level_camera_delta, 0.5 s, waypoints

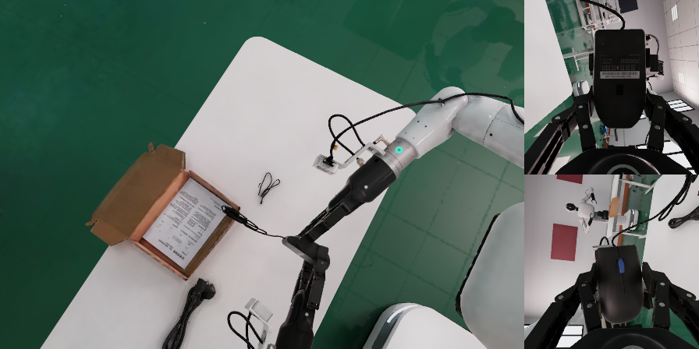R 78 885 126, -75 12 -65, -4 97 22, 57. L 114 894 110, 29 -2 96, 20 -98 -8, 59. Camera 1191, 0 96 29, 100 0 0

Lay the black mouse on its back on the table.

R500501499500500500459 L501500500500501499459
